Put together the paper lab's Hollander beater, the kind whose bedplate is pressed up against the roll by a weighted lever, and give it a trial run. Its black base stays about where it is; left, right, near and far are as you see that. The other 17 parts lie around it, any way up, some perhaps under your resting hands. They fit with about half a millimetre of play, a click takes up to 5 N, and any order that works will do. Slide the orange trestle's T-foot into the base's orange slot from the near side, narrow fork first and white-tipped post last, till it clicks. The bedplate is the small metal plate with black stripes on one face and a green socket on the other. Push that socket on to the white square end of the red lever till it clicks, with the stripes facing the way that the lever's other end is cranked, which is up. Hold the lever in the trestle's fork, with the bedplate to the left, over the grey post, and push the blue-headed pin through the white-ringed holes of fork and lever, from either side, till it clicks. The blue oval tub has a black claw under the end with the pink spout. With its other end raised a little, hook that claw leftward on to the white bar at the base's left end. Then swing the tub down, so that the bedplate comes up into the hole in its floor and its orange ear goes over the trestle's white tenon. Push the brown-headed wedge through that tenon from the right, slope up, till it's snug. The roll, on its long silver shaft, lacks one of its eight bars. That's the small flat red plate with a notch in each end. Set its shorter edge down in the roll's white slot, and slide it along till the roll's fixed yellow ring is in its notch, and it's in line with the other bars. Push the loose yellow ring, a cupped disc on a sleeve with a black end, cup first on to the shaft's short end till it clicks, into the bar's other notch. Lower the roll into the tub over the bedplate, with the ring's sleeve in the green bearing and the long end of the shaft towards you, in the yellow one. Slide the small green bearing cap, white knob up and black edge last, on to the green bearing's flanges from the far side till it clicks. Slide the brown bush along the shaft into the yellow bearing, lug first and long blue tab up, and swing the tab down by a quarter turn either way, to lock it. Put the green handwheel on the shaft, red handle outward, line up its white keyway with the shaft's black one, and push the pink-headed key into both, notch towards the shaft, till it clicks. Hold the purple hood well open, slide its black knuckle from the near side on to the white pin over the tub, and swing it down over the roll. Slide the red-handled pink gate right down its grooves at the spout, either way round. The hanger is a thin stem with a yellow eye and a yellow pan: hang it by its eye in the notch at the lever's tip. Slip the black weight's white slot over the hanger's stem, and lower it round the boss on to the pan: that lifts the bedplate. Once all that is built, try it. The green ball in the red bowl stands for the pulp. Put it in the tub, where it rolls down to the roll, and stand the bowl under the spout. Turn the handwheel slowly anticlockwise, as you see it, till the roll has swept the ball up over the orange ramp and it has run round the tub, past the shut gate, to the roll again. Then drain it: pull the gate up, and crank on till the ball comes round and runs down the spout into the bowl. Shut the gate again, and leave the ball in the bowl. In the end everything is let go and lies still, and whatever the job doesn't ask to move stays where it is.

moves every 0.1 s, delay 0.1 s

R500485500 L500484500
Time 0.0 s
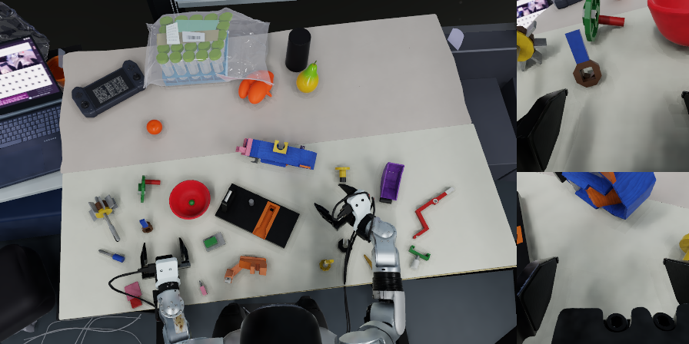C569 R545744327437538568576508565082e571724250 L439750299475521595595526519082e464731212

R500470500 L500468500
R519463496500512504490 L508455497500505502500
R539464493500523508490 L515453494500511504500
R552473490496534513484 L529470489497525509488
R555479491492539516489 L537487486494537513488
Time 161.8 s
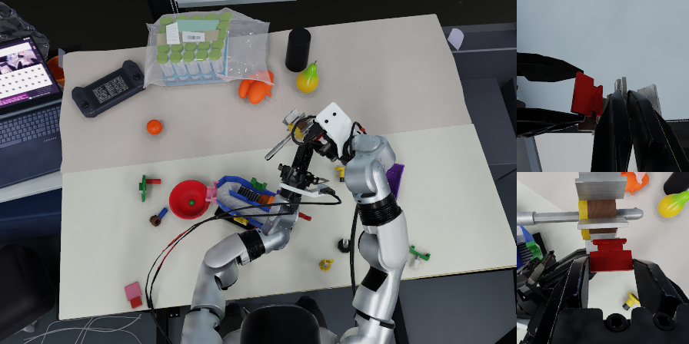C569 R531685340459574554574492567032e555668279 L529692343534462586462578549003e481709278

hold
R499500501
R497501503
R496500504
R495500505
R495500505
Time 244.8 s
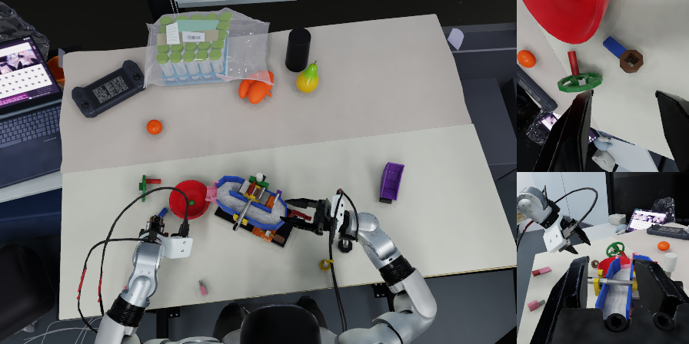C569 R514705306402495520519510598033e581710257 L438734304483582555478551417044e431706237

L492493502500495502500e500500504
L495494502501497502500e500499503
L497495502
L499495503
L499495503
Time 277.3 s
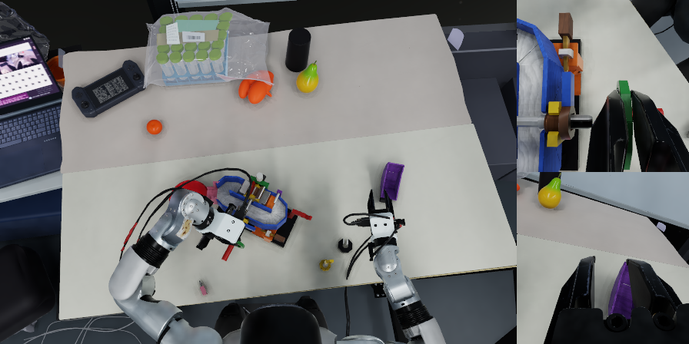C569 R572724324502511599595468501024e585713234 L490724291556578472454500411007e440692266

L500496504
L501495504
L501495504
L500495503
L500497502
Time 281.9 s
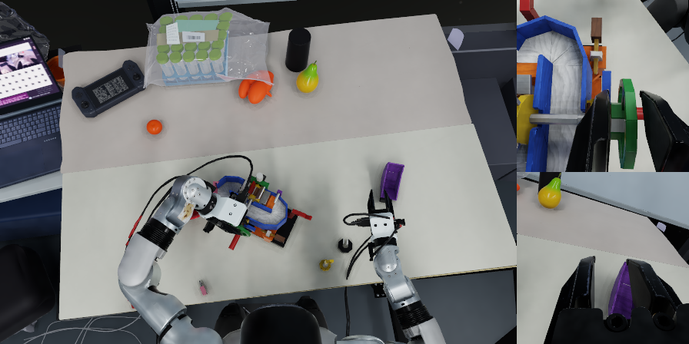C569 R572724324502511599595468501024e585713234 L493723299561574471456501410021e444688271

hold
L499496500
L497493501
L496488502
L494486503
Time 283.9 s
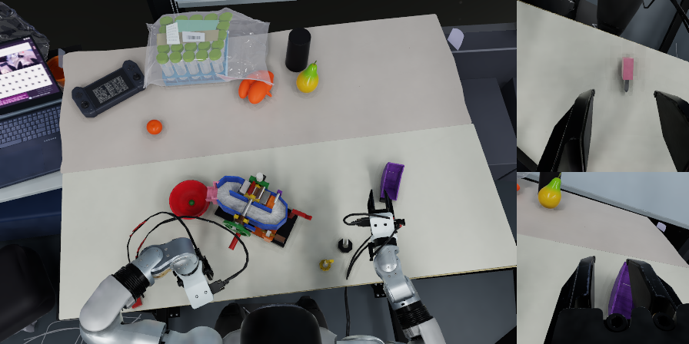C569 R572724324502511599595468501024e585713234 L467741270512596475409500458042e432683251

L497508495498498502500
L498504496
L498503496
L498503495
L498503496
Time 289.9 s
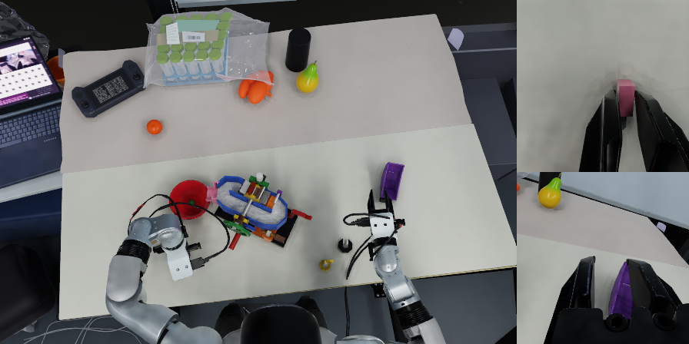C569 R572724324502511599595468501024e585713234 L454754285507596472405498468018e438694263

hold
hold
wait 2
L500492500
L499483502
L506478499500508498500
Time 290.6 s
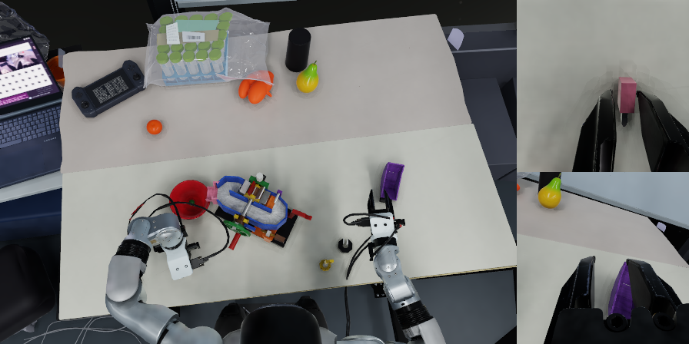C569 R572724324502511599595468501024e585713234 L454751286508596473405499467016e437693263

L514479494500516496500
L525483489503527490505
L532485487506535485505
L530483491516538483510e495496494
L527481496524537483508e491500487
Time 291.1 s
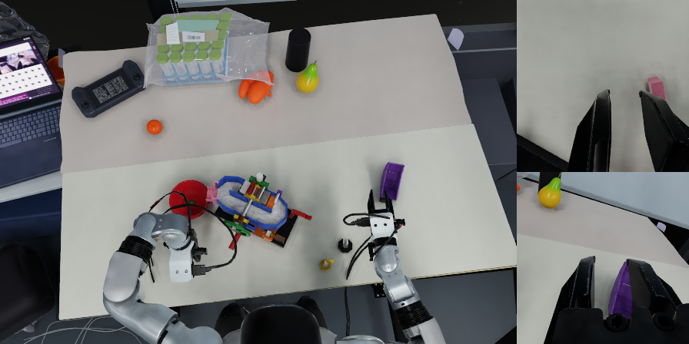C569 R572724324502511599595468501024e585713234 L465743283515596477402517507024e436690261

L509482504535528495511
L497482513543520504508
L483483519545500514511
L477486522543484518508
L476492516535468512500
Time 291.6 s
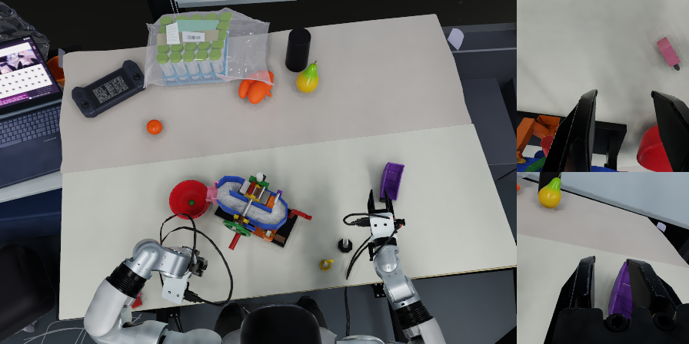C569 R572724324502511599595468501024e585713234 L461739284503597524404496529041e431691247

L479498511530460505500
L486501506520462496500
L491502502513466491500e498513481
L493505498505476491500e499511486
L496506496501483493500
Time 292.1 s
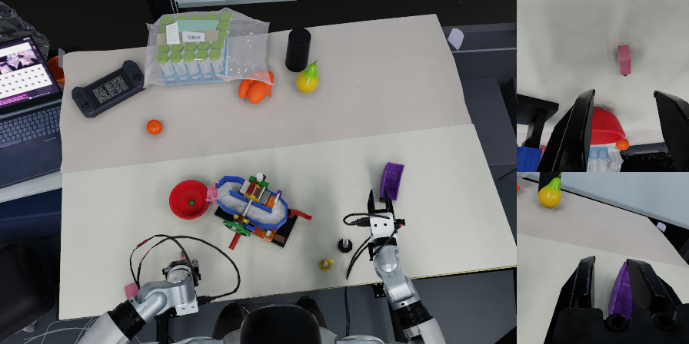C569 R572724324502511599595468501024e585713234 L455743282486590541403497475042e428691235

L498503497500492497500
L498502497499497499500
L499502497
L500502497
L499502497
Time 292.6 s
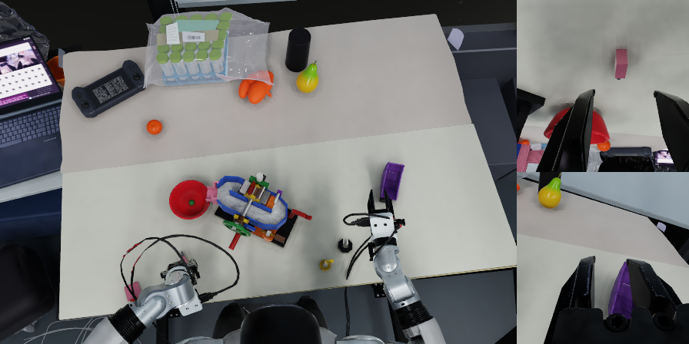C569 R572724324502511599595468501024e585713234 L454743282486590541405500468042e428692233

L499502497
hold
hold
hold
L500509503500500501488
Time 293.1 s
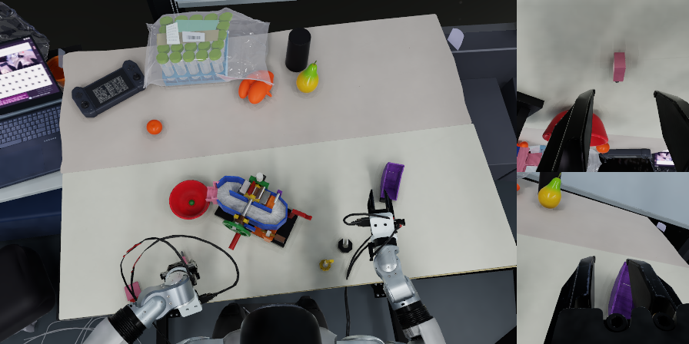C569 R572724324502511599595468501024e585713234 L454744282486591540405500468042e428693233

L499515506500499501488
L498517505499499500493
L497518501498499500495
L498515502
L499512503
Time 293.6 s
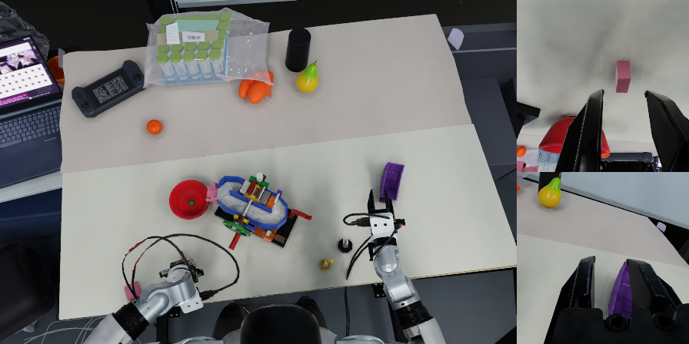C569 R572724324502511599595468501024e585713234 L454749284486590540405500468027e429696235

L498510502
L498509501
L499509502
L500508502e502512500
L500506502500500500495
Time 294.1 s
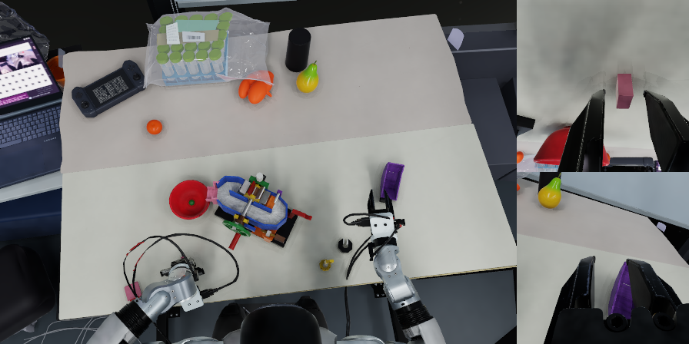C569 R572724324502511599595468501024e585713234 L454753285487591540405500468026e429700235

L499504501500500501495
L498501502500499501476
L499501501500499500478
L500502500499500500491
L500501500500500500492
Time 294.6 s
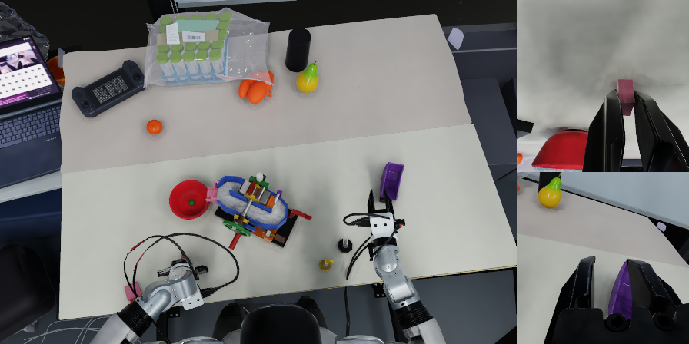C569 R572724324502511599595468501024e585713234 L453754286486590540405499468009e430702235

L500502499499500500492
hold
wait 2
L500494499
L500486499
L516472502500513500492
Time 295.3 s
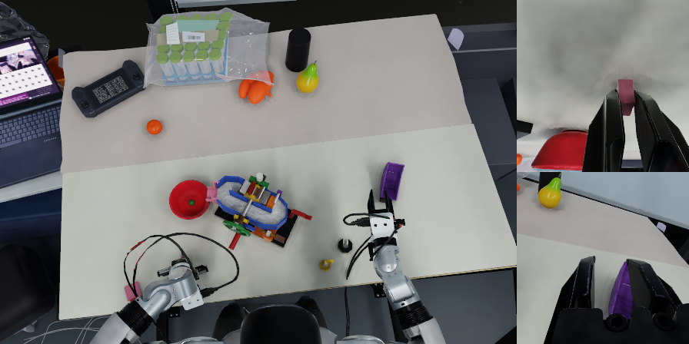C569 R572724324502511599595468501024e585713234 L454751285486591539405499469009e430699238

L532463505501527499492
L546459504498539496492
L550461500494544493492
L551464496492542488492
L549467494491539485492
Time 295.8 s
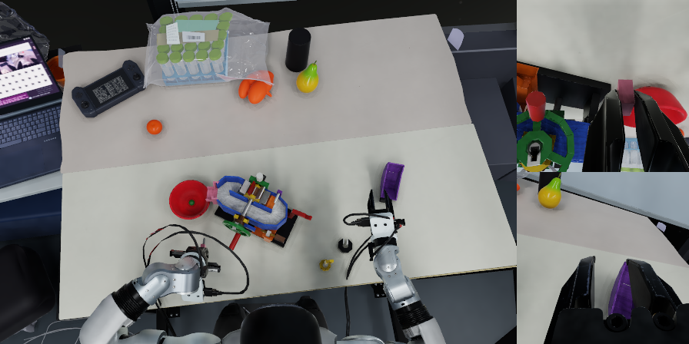C569 R572724324502511599595468501024e585713234 L472733291514590542403505522010e430692246

L537478496493526487492
L524486500496515492492
L511495501497506497492
L506496504499502498492
L502499503
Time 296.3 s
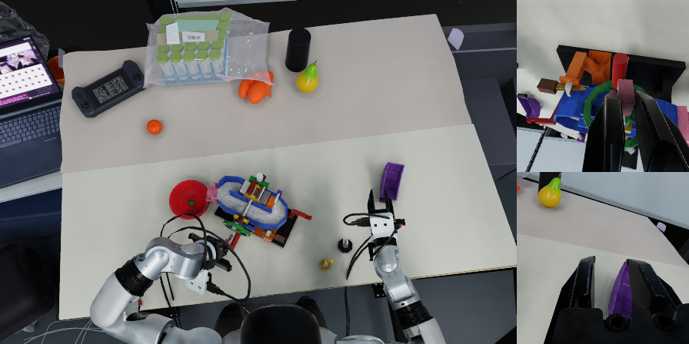C569 R572724324502511599595468501024e585713234 L483727291534589531412518545009e433692255

L501498502
L501497502
L500497502
L500497502
L501497502
L500497502
L500498501
L500498501
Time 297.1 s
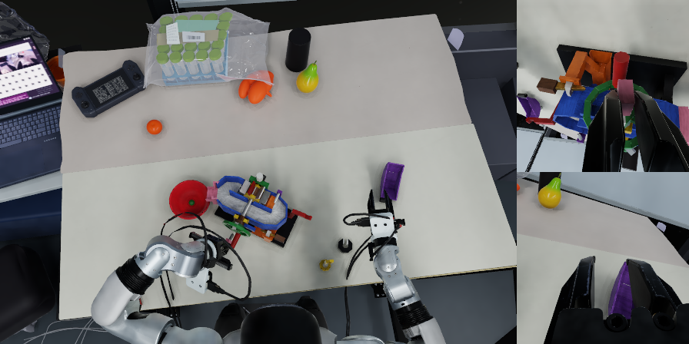C569 R572724324502511599595468501024e585713234 L483727291535589531412519544009e433692256

hold
hold
hold
hold
L501500502
L503499505500499500492
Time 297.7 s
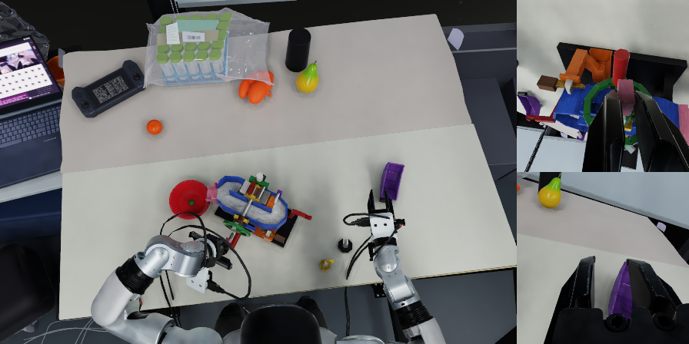C569 R572724324502511599595468501024e585713234 L483726292535588531412519544010e433692256

L502500504
L502501501
hold
hold
hold
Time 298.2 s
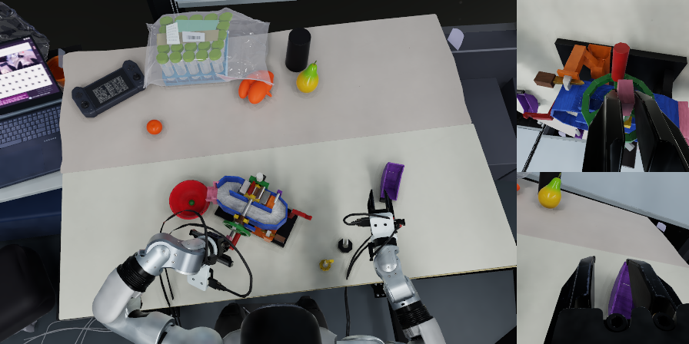C569 R572724324502511599595468501024e585713234 L483726293534588532412519543009e434692257

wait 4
L501500502
L502500503
L502501504
L501501505
L501501506
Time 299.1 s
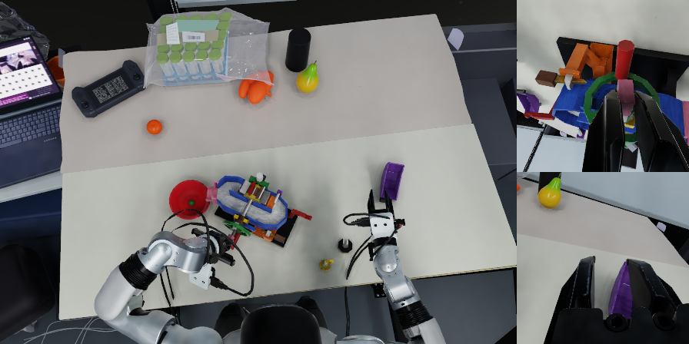C569 R572724324502511599595468501024e585713234 L484726294535588531412519543009e435692258

L502500506
L502500506
L502500505
L502501505
L502501506501500500492
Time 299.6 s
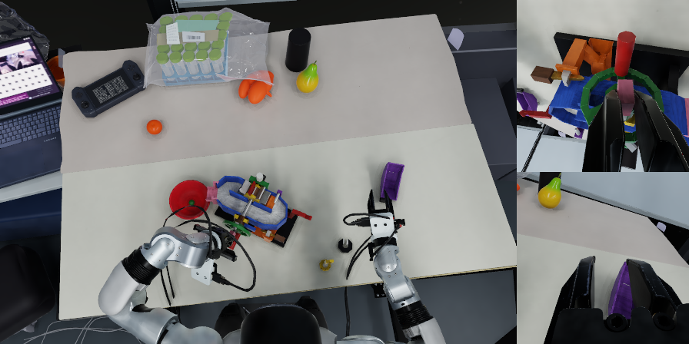C569 R572724324502511599595468501024e585713234 L485726296535588531412519543009e436693260

L502500506
L502500506
L501500504
L501500503
L501500503
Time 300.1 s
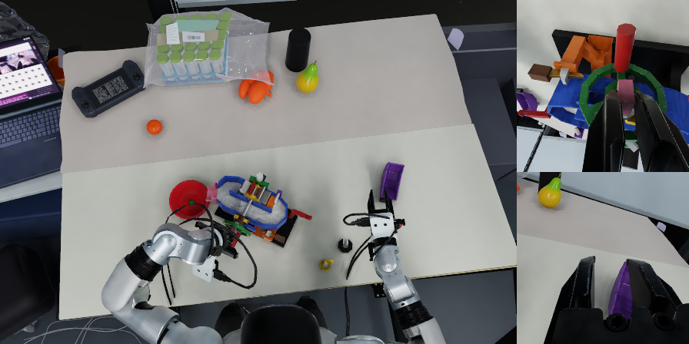C569 R572724324502511599595468501024e585713234 L486727297535589531412519544009e437693262

L501500502
L501500502
L501500503
L501500503
L501500502
L501500501501500499514
L500500500500500500500
L500500500500500500512
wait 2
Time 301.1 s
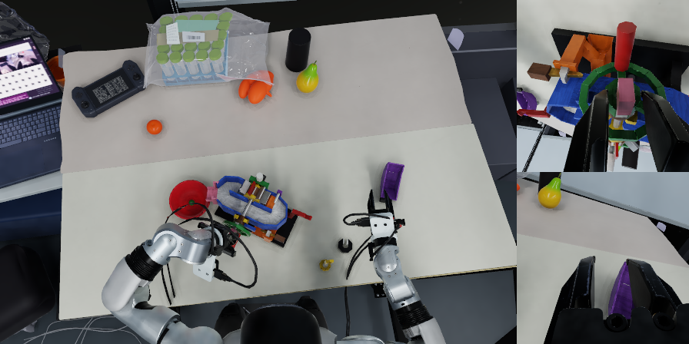C569 R572724324502511599595468501024e585713234 L486727297535588531412519544023e437693262

hold
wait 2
R509512502497503503519 L498494500
R518523505494506505519 L497489499
R528537507490511514538 L494483497
R532544508489513521529 L493482495
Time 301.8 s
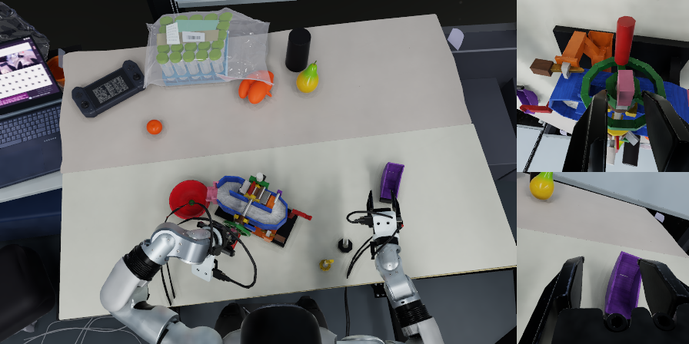C569 R578730325508517598596474497055e584715236 L485723297535588532412518544023e436691260

R530543507490513523520 L498473502510494494505
R528538506491512521507 L504467509519488488505
R520526504494509514500 L508464514517479476507
R514518503495507509500 L509465517510473468505
R507509502497504505500 L508470516500472462505
